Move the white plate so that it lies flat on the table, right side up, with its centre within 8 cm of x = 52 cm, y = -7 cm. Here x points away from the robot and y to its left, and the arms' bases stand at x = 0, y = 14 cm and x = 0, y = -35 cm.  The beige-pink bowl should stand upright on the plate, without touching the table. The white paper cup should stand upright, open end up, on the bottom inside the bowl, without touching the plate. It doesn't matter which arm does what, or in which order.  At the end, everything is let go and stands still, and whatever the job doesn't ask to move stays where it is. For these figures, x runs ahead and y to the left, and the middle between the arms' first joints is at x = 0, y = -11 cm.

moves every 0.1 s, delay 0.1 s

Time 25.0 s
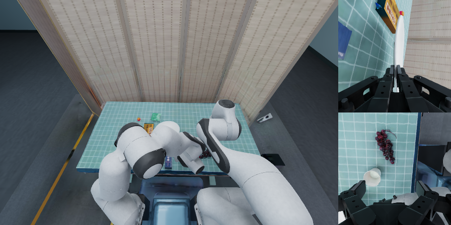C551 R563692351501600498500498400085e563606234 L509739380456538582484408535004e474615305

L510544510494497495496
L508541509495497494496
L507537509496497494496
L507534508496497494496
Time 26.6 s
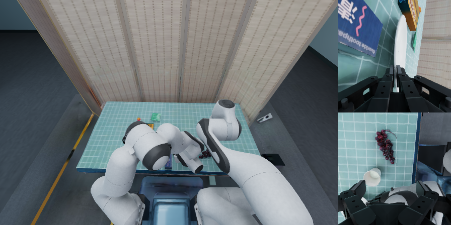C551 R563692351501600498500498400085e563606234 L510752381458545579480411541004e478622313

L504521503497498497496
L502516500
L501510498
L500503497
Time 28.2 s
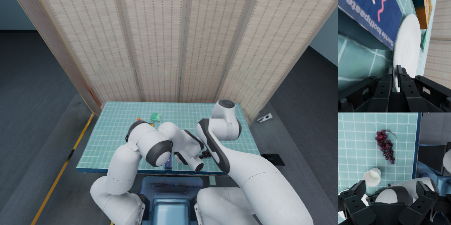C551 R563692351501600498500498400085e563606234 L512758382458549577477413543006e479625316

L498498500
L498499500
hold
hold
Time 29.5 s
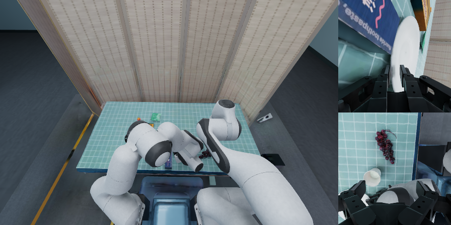C551 R563692351501600498500498400085e563606234 L511758382458549576476413543017e479624315

L502499502
L502499502
L502499502
L508498493
L513496483
L516486476497496496500
L518476473494493492500
L512465477491489487500
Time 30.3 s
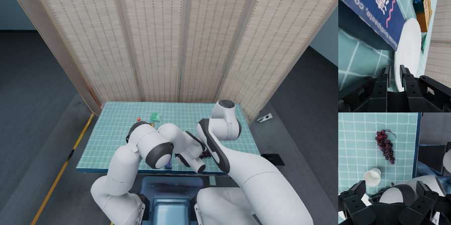C551 R563692351501600498500498400085e563606234 L514757375455552573473414544017e479623313

L505457482488487484500
L490459485487486482515
L475464486486486481515
L458474484486486481514
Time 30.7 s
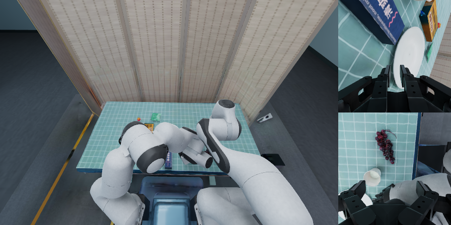C551 R563692351501600498500498400085e563606234 L517747370453567558453426548029e472615307

L447482480487486482500
L455488482491491487500
L454489480491491487500
L455490478490489486500
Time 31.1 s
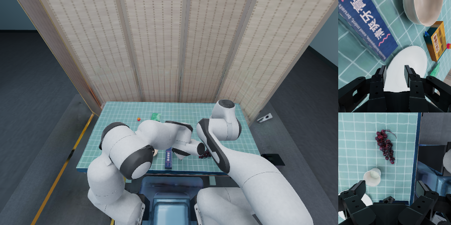C551 R563692351501600498500498400085e563606234 L505743367457580542436441549032e461607300

L464492482493492488500
L459490484494492488500
L455490482493491488500
L456491481493492489500
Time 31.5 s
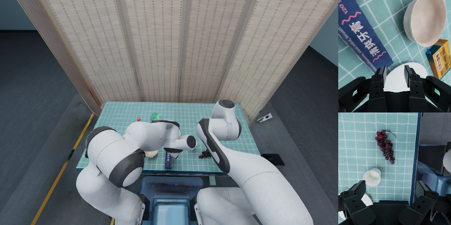C551 R563692351501600498500498400085e563606234 L496742363464589528424454546032e455603293

L455491483493491489500
L458493484494491489500
L463495484495492489500
L470497487497494492500
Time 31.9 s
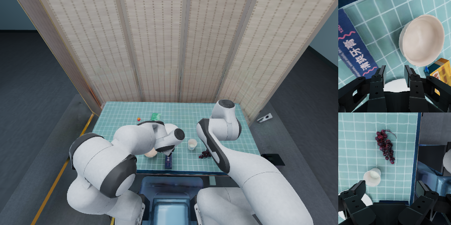C551 R563692351501600498500498400085e563606234 L486741360471595515415467541032e450600286

L476501488498496493500
L481505490499497495500
L484507491499497495500
L485508492499498496500
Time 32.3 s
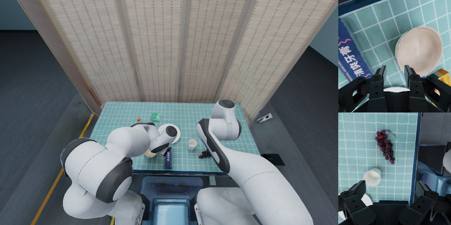C551 R563692351501600498500498400085e563606234 L481742358475596511411473538032e448600283

L485508493499498496500
L486509494499498496500
L486509494498498496500
L488508495499499496500
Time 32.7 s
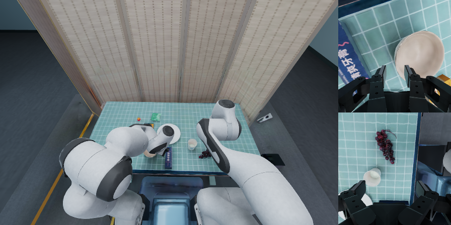C551 R563692351501600498500498400085e563606234 L479743357478597508409477535032e447599284

L490507495
L492506496
L494505496
L494505496
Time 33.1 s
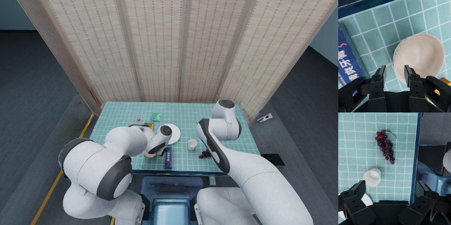C551 R563692351501600498500498400085e563606234 L478744357479598508409478535032e447599284

L494504496
L494504496
L496502497
L498500498
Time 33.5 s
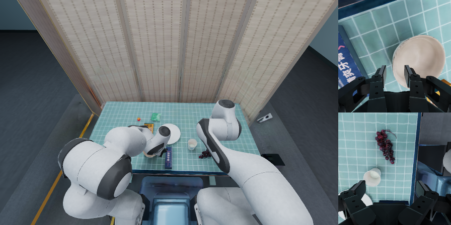C551 R563692351501600498500498400085e563606234 L477745356481598507409479535032e447599284

hold
L502498500
L501498500
L500498501
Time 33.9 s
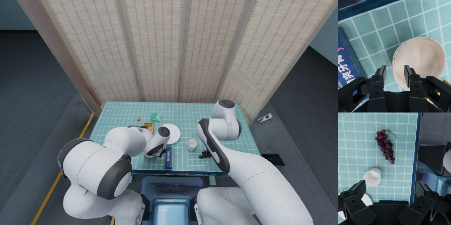C551 R563692351501600498500498400085e563606234 L477745356481598507409479536032e447599284

L499498501
L499498501
L500498501
L500498501
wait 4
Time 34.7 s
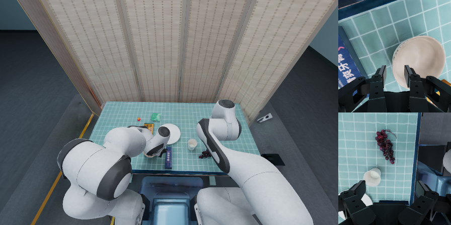C551 R563692351501600498500498400085e563606234 L477745356481598508409479536032e447599284

hold
L498509500
L497517501
L496523502
L497528502
L500528502
L501527502
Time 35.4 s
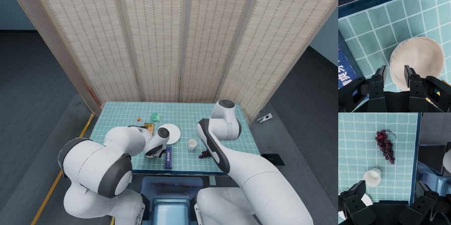C551 R563692351501600498500498400085e563606234 L475748356480598509409478535032e447600286

L502522502
L502518504
L503514505499500500468
L503512506499500500468
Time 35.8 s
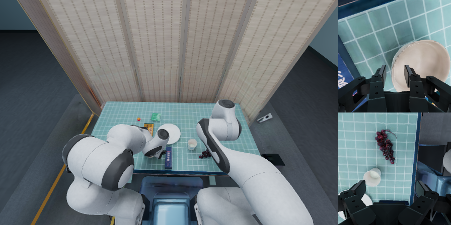C551 R563692351501600498500498400085e563606234 L475750355480598508409479535031e447600289

L503512506499500500469
L503512506499500500484
L502512505
L502511503
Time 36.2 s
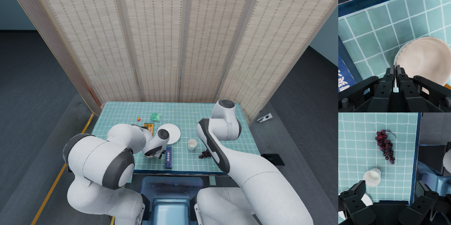C551 R563692351501600498500498400085e563606234 L475751357480598509409478535003e447601290

L501510501
L501510500
L501510499
L501510499
L501510499
L501499499
L501487499
L501476499
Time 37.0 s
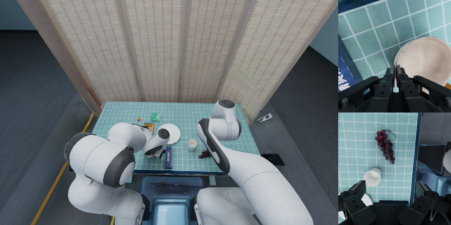C551 R563692351501600498500498400085e563606234 L476750357480598509409479534003e447601290

L500466498
L498467495
L498472492
L499480489
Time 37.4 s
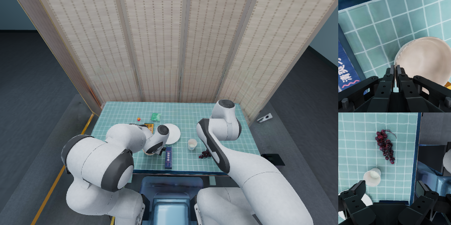C551 R563692351501600498500498400085e563606234 L476745360481598508408480534003e447600287

L500487487
L500491486
L500492488
L499492492
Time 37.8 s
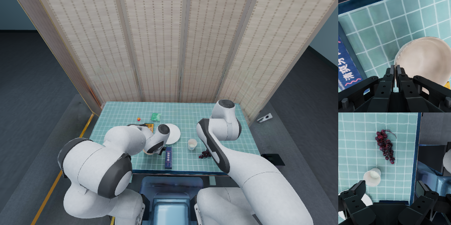C551 R563692351501600498500498400085e563606234 L476744358480598507409479535003e446599283

L498493496
L498495499
L498498500
hold
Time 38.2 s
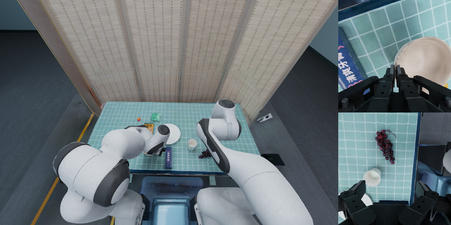C551 R563692351501600498500498400085e563606234 L476741357480598508409479536003e446599280

L501503501
L501503502
L501503502
L501503502
L501503502
L501503502
L501503502
L501503502
L511501513
L520500525
L527499534
L533500539
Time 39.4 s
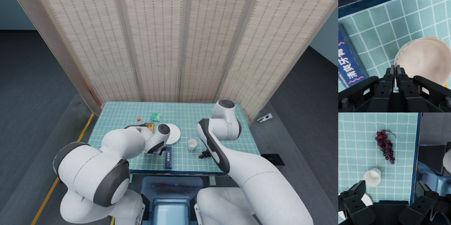C551 R563692351501600498500498400085e563606234 L478740360481598509409479536003e447599282

L536501541
L535502540
L536502541
L535501542
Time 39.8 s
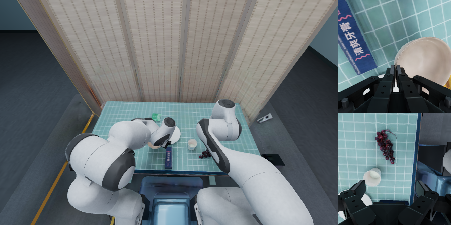C551 R563692351501600498500498400085e563606234 L488739371482598507409481537003e449602292

L534500541
L534500542501498502497
L534499543501498503497
L532499543501498503497
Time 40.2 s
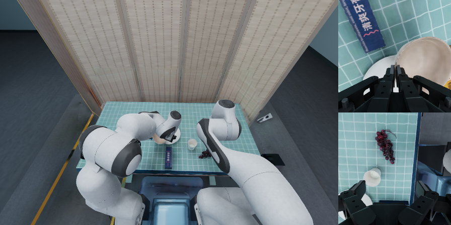C551 R563692351501600498500498400085e563606234 L497738381483598506409482536003e453605301

L533503544502499503497
L532507544502499503497
L529509541502499503497
L522509532502498503497
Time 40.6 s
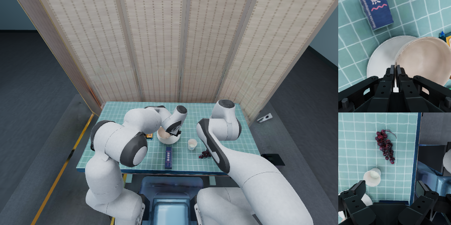C551 R563692351501600498500498400085e563606234 L507739391483598506409482537003e456610310

L514514525502498503497
L508517519503498503497
L504518515503499503497
L503516513503499503497
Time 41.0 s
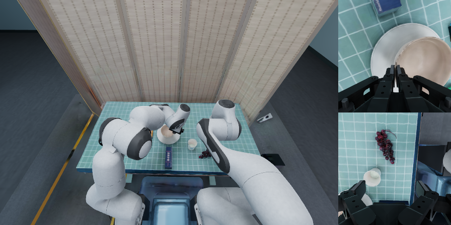C551 R563692351501600498500498400085e563606234 L510744394482598504409482537003e459615316

L503513513504499502497
L504510514504499502497
L504509514505499502497
L505508514505499502497
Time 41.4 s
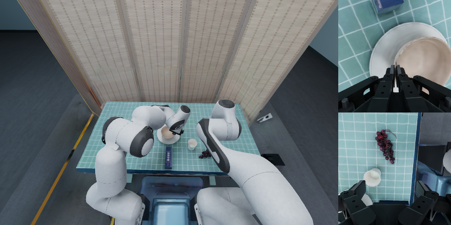C551 R563692351501600498500498400085e563606234 L510748395481598503409481537003e460617319

L505509514505499501497
L505508514505499501497
L504505514505499501497
L503503513505499501497
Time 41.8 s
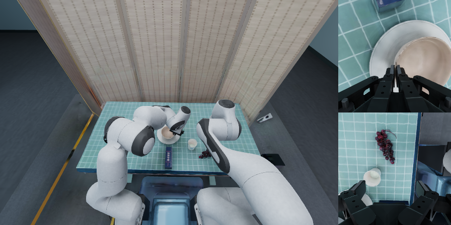C551 R563692351501600498500498400085e563606234 L511750395481598504409481536003e460618320

L503502512505499501497
L503502512504499501497
L503502512504499501497
L503502510504500501497
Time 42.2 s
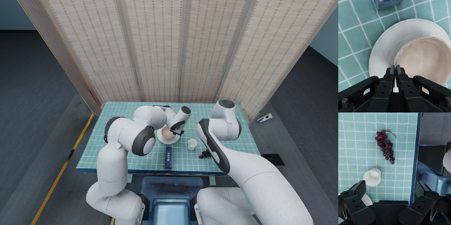C551 R563692351501600498500498400085e563606234 L511750397481598505409480536003e461619320

L502501507
L501501503
hold
hold
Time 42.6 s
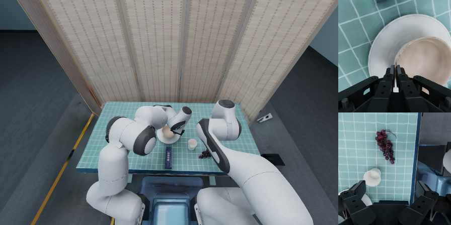C551 R563692351501600498500498400085e563606234 L512750398480598508409478535003e461619321

hold
L499500499500500500523
L499500499499500500523
L499500499499500500523
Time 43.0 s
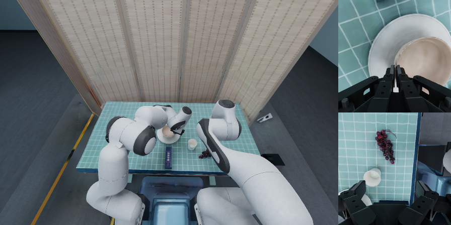C551 R563692351501600498500498400085e563606234 L512750398480598508409478535014e461619321

L500500499500500500512
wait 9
L501483499
L502468499
L501469498
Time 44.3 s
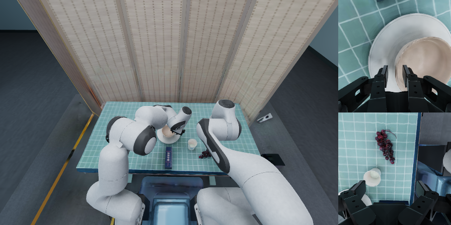C551 R563692351501600498500498400085e563606234 L513749399481598509409479535026e461619320

L491461494499500500540
L482457490497499500540
L477456487496499500540
R495511508499500500460 L464464482496500500540
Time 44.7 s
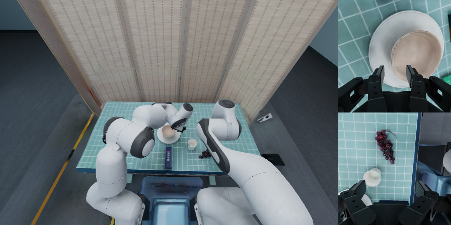C551 R563692351501600498500498400085e563606234 L512739401480597511409477534051e459615316

R491522516499500500460 L455473478496501500534
R486533524498500500460 L448481474495501499522
R486531523498501500464 L457488474495501499510
R482535526497501501478 L457489476496501498500
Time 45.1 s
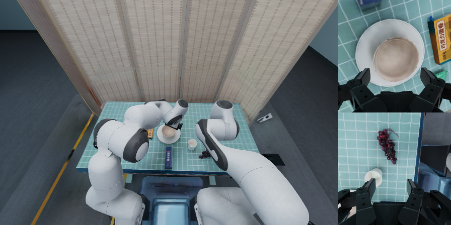C551 R561698354502600498500498400042e563604239 L500732400478597510409476534084e455610311

R480536528497502501490 L457490477497501498500
R478537532497502501500 L454489477497501497500
R481529528497502502500 L461490479498501497500
R480529530497502502500 L459489480498501497500
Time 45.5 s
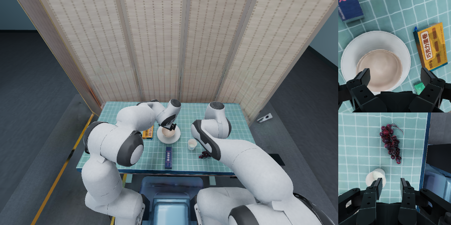C551 R558708360502600495500495400032e562600251 L488730398478597509409476534084e451607305

R479530532497502502500 L458489479498501497500
R478534534497502502500 L454488478498502497500
R480528529497502502500 L462490480498501497500
R479532529497502502500 L461490479499501497500
